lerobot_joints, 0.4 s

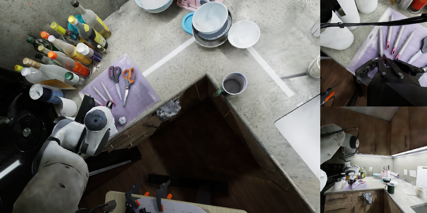R joints 5 28 24 -126 46 169 91, 536 299 22, 16 42 -89, 94 -34 0, 13. Camera 450 -201 852, 14 26 -96, 3 -97 -26
{"j1.pos": 5.2, "j2.pos": 27.5, "j3.pos": 23.9, "j4.pos": -126.1, "j5.pos": 46.0, "j6.pos": 168.8, "j7.pos": 91.5, "grip.pos": 14}

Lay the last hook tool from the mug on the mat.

{"j1.pos": 5.2, "j2.pos": 27.4, "j3.pos": 23.9, "j4.pos": -126.2, "j5.pos": 46.0, "j6.pos": 168.8, "j7.pos": 91.5, "grip.pos": 29}
